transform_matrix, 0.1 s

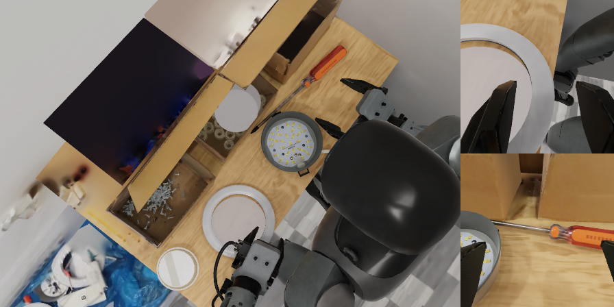R 161 -142 64, 93 16 -34, 16 -99 -2, 82. L 79 119 21, 23 -79 -56, -96 -29 2, 43. Camera 133 164 1010, 11 -11 -99, -73 -69 0
right matrix: 0.337 0.163 0.927 0.161 0.038 -0.986 0.159 -0.142 0.941 -0.018 -0.339 0.064; gripper: 0.082
left matrix: 0.181 -0.956 0.230 0.079 -0.534 -0.292 -0.793 0.119 0.826 0.021 -0.564 0.021; gripper: 0.043

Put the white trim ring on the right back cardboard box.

left matrix: 0.178 -0.956 0.234 0.080 -0.544 -0.294 -0.786 0.120 0.820 0.013 -0.572 0.015
